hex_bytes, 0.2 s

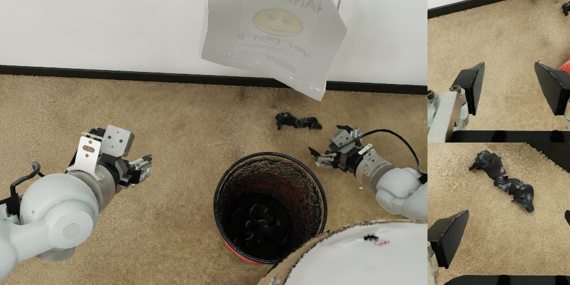R 295 1110 423, -36 66 66, 78 -17 60, 97. L -150 808 274, 18 82 55, 95 0 -31, 55. Camera 1180, 0 94 34, 100 0 0

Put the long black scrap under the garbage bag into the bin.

8167F19788088038010078008008008008008006EF
